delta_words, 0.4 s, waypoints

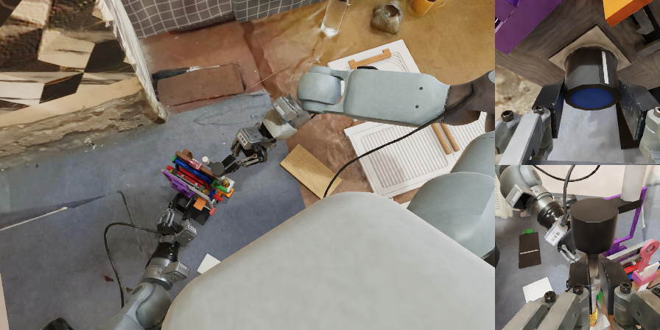R -64 863 239, -74 45 -50, -56 -2 83, 10. L -180 1042 208, 15 38 91, 64 67 -39, 43. Camera 1202, 0 96 29, 100 0 0

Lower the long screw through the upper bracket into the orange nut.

R right 9 down 15 away 4 cw 1 tipright 2 close 10 L right 0 tipaway 0 close 13
